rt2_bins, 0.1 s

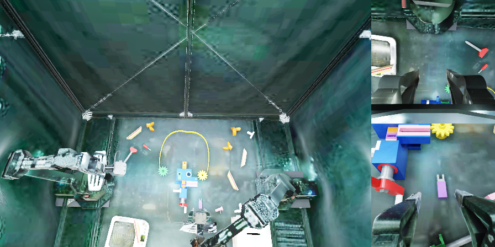R -116 -66 54, 82 -3 -57, -2 -100 3, 42. L 1 336 276, 1 -8 -100, 100 2 1, 40. Camera -226 20 1231, 44 -2 -90, 1 -100 2

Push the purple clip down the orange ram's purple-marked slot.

0 129 126 128 128 125 128 41 128 128 128 128 128 128 57
